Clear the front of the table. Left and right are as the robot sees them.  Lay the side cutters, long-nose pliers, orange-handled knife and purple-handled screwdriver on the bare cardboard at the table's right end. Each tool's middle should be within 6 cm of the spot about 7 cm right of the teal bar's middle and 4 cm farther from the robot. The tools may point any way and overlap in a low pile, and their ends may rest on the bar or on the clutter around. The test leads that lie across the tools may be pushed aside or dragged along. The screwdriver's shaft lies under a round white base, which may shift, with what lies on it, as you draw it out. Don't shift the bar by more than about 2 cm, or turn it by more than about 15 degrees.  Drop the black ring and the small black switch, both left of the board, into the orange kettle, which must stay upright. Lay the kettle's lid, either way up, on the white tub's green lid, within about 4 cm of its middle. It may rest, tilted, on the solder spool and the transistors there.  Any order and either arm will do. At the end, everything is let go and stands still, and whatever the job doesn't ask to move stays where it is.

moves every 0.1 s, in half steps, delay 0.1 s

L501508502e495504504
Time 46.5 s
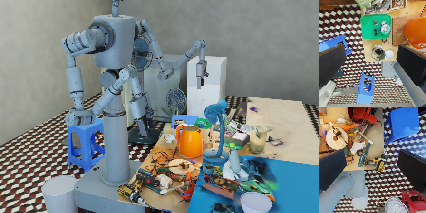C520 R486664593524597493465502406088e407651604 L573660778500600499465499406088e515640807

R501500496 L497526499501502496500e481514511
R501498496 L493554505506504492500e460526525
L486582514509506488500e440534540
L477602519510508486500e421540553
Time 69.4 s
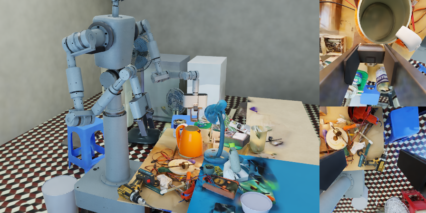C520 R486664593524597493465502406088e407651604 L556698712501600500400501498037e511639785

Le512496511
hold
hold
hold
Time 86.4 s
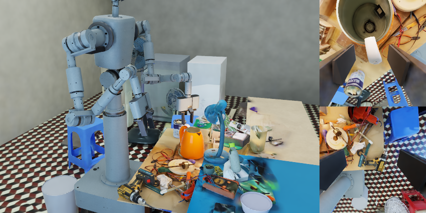C520 R486664593524597493465502406088e407651604 L544701705501600500412501452055e493643773

L492504518503470501500e478506499
L494502513502478499500e485504501
L496500508500488500500e490504501
L499500503e496502501
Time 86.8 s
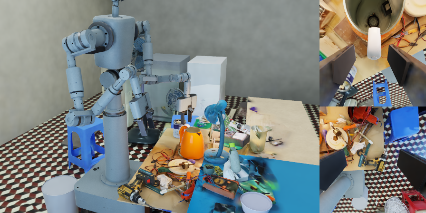C520 R486664593524597493465502406088e407651604 L543701709500600501423501436055e489645773

hold
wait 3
L498508501500500500494
L497514497500500500494
L497514497500500500492e526502525
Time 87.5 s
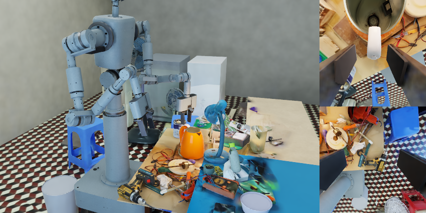C520 R486664593524597493465502406088e407651604 L542702708500600501424501435051e489645774

L497514497500500500494e537502533
L503512501
L500510500
L497510499e527498522
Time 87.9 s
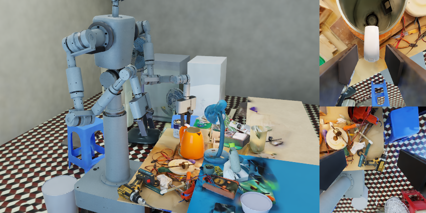C520 R486664593524597493465502406088e407651604 L542705708500600501424500435046e493645778

L497506499e537496527
L506506504
L503506501
L500506500
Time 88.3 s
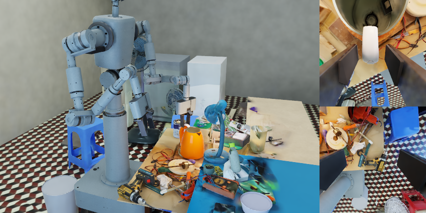C520 R486664593524597493465502406088e407651604 L541706707500600501424500435045e498645781

L500506500e530494519
L500506500e536492523
L506506506
L503504501
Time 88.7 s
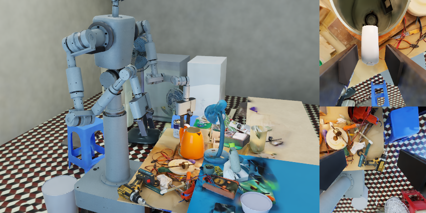C520 R486664593524597493465502406088e407651604 L541708708500600501424500435045e501644784

L500504500
L500504500e522494513
L500506500e527492516
L503504503
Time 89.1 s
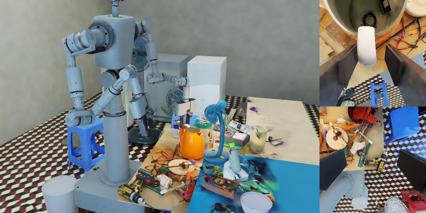C520 R486664593524597493465502406088e407651604 L541709707500600500424500435045e503643785

L501504502
L500504500
L500506500
L500506500e516494509
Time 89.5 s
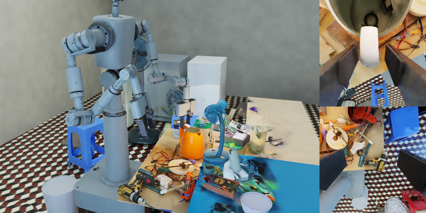C520 R486664593524597493465502406088e407651604 L541709707500600500424500435045e505643786

Le519494510
L503500503
hold
hold
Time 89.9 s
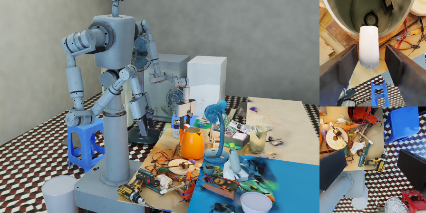C520 R486664593524597493465502406088e407651604 L541710707500600501424500435045e507642787

hold
L500500500500500500495
L500500500500500500495
L500500500500500500491
L500500500500500500491
L500500500500500500491
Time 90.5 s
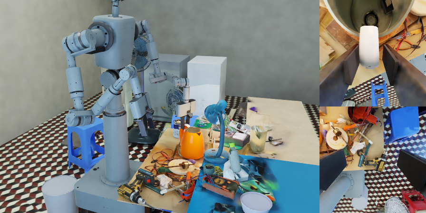C520 R486664593524597493465502406088e407651604 L541710707500600501424500435036e507642787

L500500500500500500491
L500500500500500500491
L500500500500500500491
L500500500500500500495
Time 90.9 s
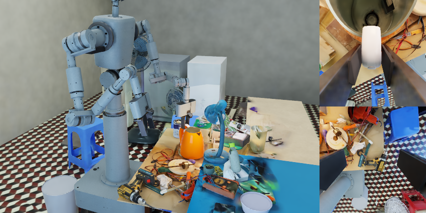C520 R486664593524597493465502406088e407651604 L541710708500600501424501435031e507642787

L500500500500500500495
L500500500500500500495
L500500500500500500505
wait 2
L496500501500492500500
L492500503500488500500
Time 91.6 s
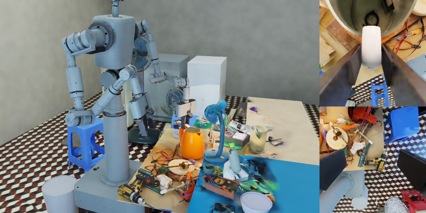C520 R486664593524597493465502406088e407651604 L541710708500600501424501435031e507642787

L491500503500486500500
L491500503500488500500
L492502503500490500500
L492502503500492500500
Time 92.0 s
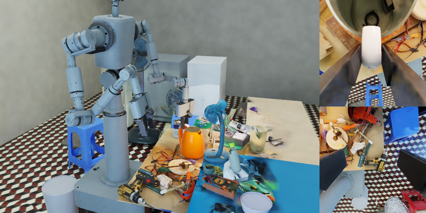C520 R486664593524597493465502406088e407651604 L540710708501600501431501428031e505643787

L492500503500492500500e505500507
L495500504500492500500e506498506
L495500504500494500500
L496500501500492500500
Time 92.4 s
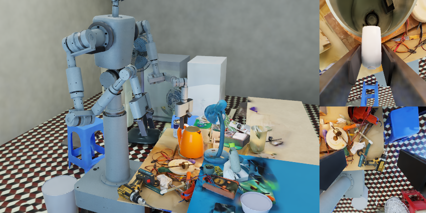C520 R486664593524597493465502406088e407651604 L539710709501600501436501424031e505644788

L496500501500492500500
L496500501500494500500
L494502502500494500500
L494502502500492500500
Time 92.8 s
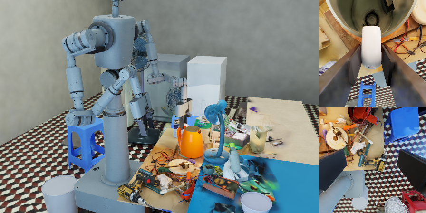C520 R486664593524597493465502406088e407651604 L538710709501600501439501421031e504644788

L494500502500492500500e505498502
L494500500500492500500e506498504
L494500502500494500500
L494500502500494500500
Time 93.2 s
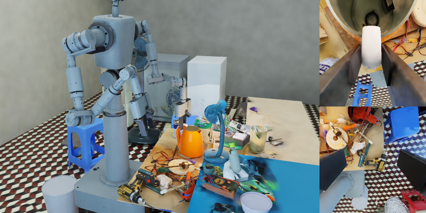C520 R486664593524597493465502406088e407651604 L537710709501600501445501417031e503645789

hold
hold
hold
hold
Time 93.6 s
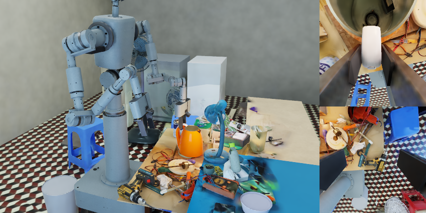C520 R486664593524597493465502406088e407651604 L537710709501600501446501416031e503645789

hold
L500500500500498500518
L500500500500498500518
L500500500500500500507
hold
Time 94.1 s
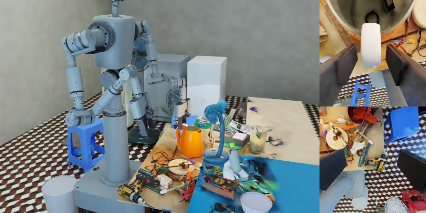C520 R486664593524597493465502406088e407651604 L537710710501600501447501415048e503645789

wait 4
L500474500
L500448500
L510424509
L518408521
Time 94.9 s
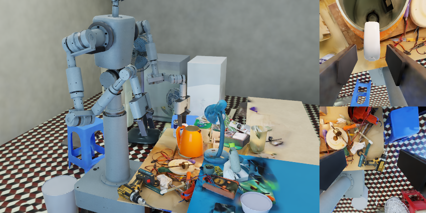C520 R486664593524597493465502406088e407651604 L536703711501600501447501415048e504644789

L538416546
L551432567
L557440575
L554440574
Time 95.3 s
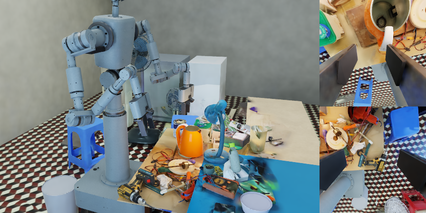C520 R486664593524597493465502406088e407651604 L542688719500600501447501415048e509642792

L547448560
L538458548
L520478527
L507494508
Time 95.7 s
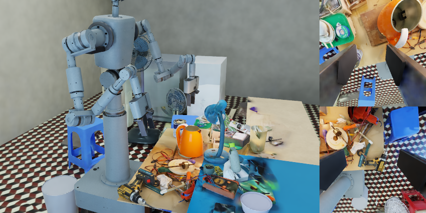C520 R486664593524597493465502406088e407651604 L553677733501600501447501415048e515640799

hold
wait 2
R504506505500496500500e501500502
R514520516501488502500e502502506
R528540532499476504500e507504513
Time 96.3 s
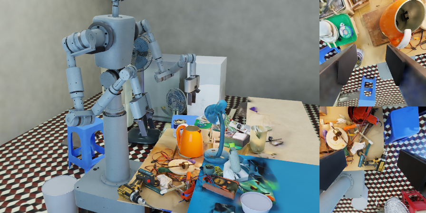C520 R487665593524597494466502406088e407651605 L553677734501600501447502415048e516639800

R542560551500462506500e509506520
R546578569499452509500e511506524
R547594585500444511500e512506528
R546610600500438511500e513508531
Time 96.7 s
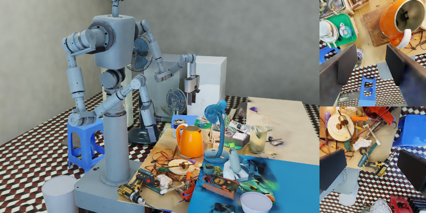C520 R495679604520598500496500400088e408652609 L553677734501600501447501415048e516639800

R540622613497432510500e512508534
R526630622495428510500e511506536
R513634627495426510500e513506536
R499636623494424508500e512506534
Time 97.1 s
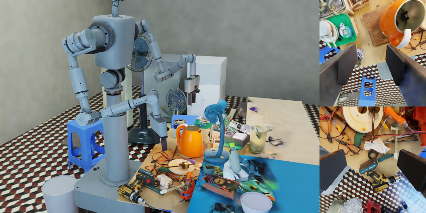C520 R503706628511599505547500412088e411654615 L553677734501600501447501415048e516639800

R486634615494426506500e510504533
R474628605492430507500e511504532
R467618592492432507500e513502529
R464604577493438505500e511502526
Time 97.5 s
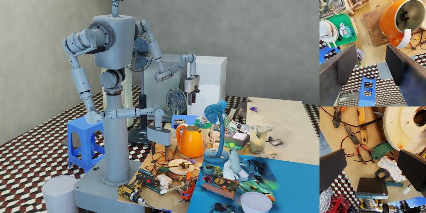C520 R499733651503600504586499449088e413654622 L553677734501600501447501415048e516639800

R464590560493448505500e507502521
R466572542493456505500e509500518
R476550528494468502500e505500513
R486530515498482501500e502500506
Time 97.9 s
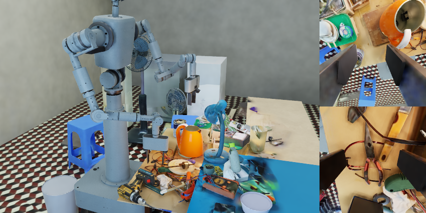C520 R493751662500600500599500484088e415655626 L553677734501600501447501415048e516639800

R494512506500494500500e501500502
hold
hold
hold
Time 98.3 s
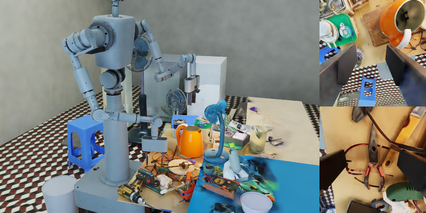C520 R491754663500600499599500489088e415655627 L553677734501600501447501415048e516639800

hold
R501504502500498500460
R502506506500498500460
R502508506500498500460
R502508506500498500471
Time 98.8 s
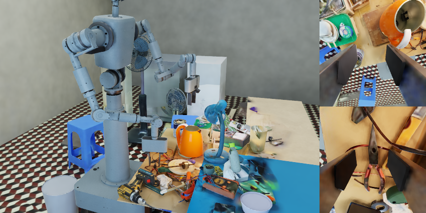C520 R492755663500600499599500490046e415655627 L553677734501600501447501415048e516639800

R501508504500498500484
R501506504500498500494
R501506504
R501504504
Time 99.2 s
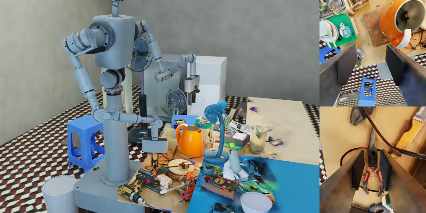C520 R492756664500600499600500491025e416655628 L553677734501600501447501415048e516639800

R500504500
R500504500
R500504500
R500504500
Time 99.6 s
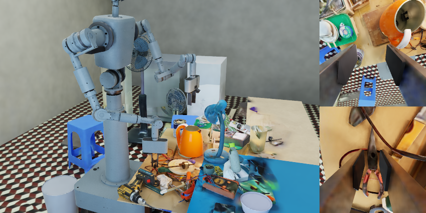C520 R492757665500600499600500491024e417655628 L553677734501600501447501415048e516639800

R500506500
R500506500
hold
R500504500
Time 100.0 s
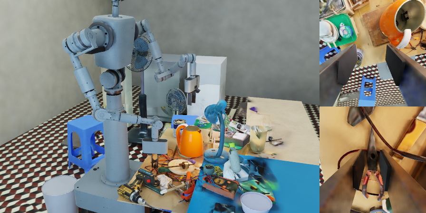C520 R492758665500600499600500491024e417654629 L553677734501600501447501415048e516639800

R500506500
R500506500
R501504502
hold
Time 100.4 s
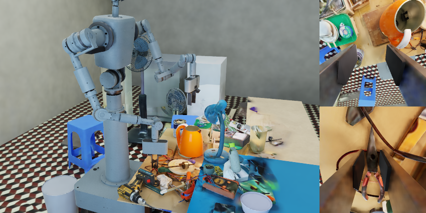C520 R492759664500600499600500491024e417654629 L553677734501600501447501415048e516639800

hold
hold
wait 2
R500500500500500500476
R499500498500500500476
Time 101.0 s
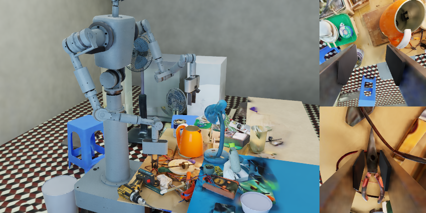C520 R492759665500600499600500492021e417654629 L553677734501600501447501415048e516639800

R500500500500500500483
R500500500500500500483
R500500500500500500483
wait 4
R492496494500516500490
R486494490500532500490
R483490487500534500490
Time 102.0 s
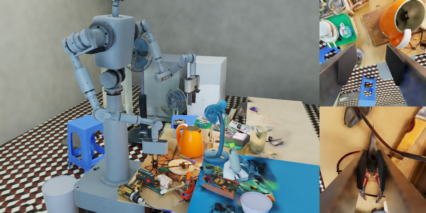C520 R492758665500600500599500484018e416655629 L553677734501600501447501415048e516639800

R485486486500532500490
R490446491500528500490
R497406497500524500490
R504394488500528500490
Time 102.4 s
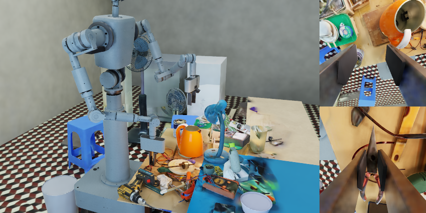C520 R488750664499600500592501462018e411655629 L553677734501600501447501415048e516639800

R508394476500532500490
R513404453499536498490
R516412437501536497490
R517420424499536498490
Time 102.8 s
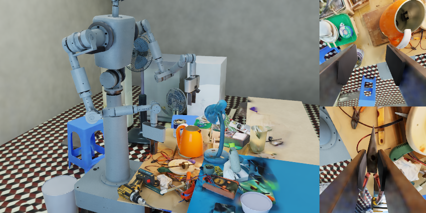C520 R491728656499600500580500440018e409655628 L553677734501600501447501415048e516639800

R518424419500538500490
R518426419500538500490
R521424416499538498490
R519430423499534498490
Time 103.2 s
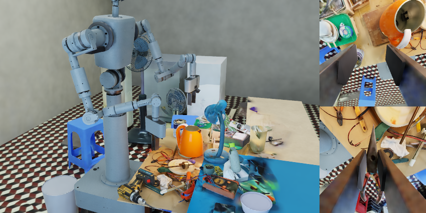C520 R494713640499600500560501420018e412655623 L553677734501600501447501415048e516639800

R518438430499530498490
R510466462500516500490
R505490490
hold
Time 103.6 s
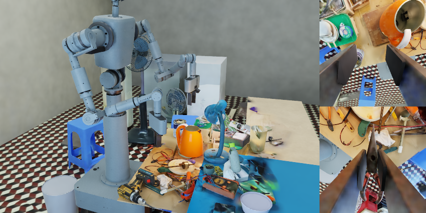C520 R497702628500600499546499411018e416653620 L553677734501600501447501415048e516639800

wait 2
R502506495500504500490e497500499
R514522480500510500490e502498495
R528542458500518500490e511496490
R537558438500528500490e515494484
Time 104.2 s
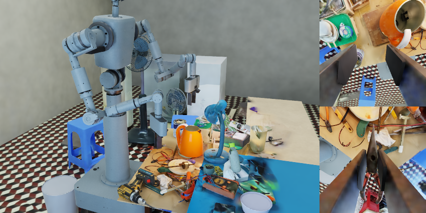C520 R498704627499600500543500410018e416653620 L553677734501600501447501415048e516639800

R541574419500534500490e522492477
R540586409500538500490e525490474
R532594399501544502490e529488473
R523596396501546502490e530486472
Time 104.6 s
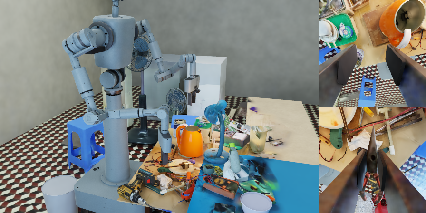C520 R507720612500600500520500402018e420652616 L553677734501600501447501415048e516639800

R513596398500544500490e529486473
R502594404500542500490e526486472
R493586415501540502490e527484474
R487574428501536502490e524486477
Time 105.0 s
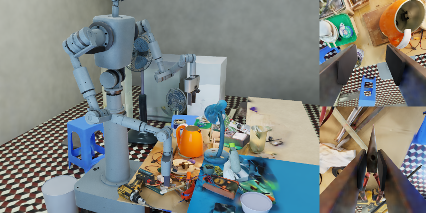C520 R510743588499600500483500401018e426649609 L553677734501600501447501415048e516639800

R484560444500530500490e517488481
R486544460500522500490e512492487
R492524477500512500490e508494493
R497508492e503498497
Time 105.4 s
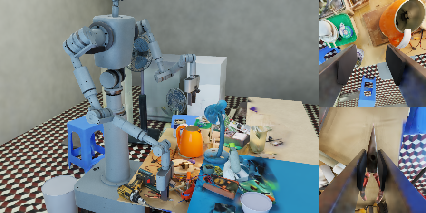C520 R507755578499600500465500406018e430646606 L553677734501600501447501415048e516639800

hold
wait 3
R500502500
R497506499
R497506499
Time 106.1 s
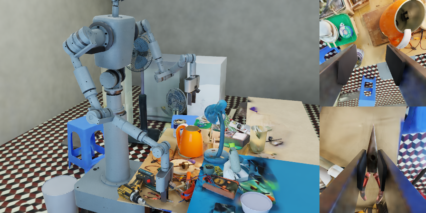C520 R507755577499600500463500407018e430646606 L553677734501600501447501415048e516639800

R497506499
R498504501
R498504501
R498506501
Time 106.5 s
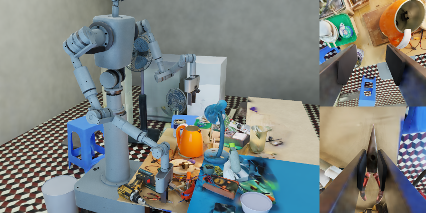C520 R507756577499600500463500407018e430646606 L553677734501600501447501415048e516639800

R497506499
R497504499
R498504501
R497504499
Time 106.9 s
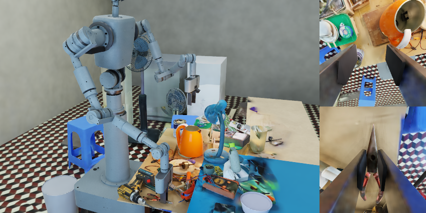C520 R506757577499600500463500407018e430646606 L553677734501600501447501415048e516639800

R497504499
R498506501
R498506501
hold
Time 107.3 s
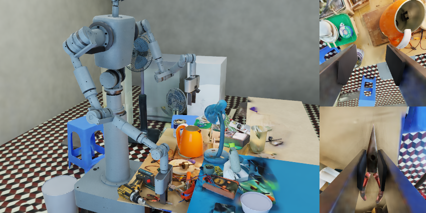C520 R506758576499600500463500407018e430646606 L553677734501600501447501415048e516639800

hold
hold
hold
R499500498500500500514
R500500500500500500509
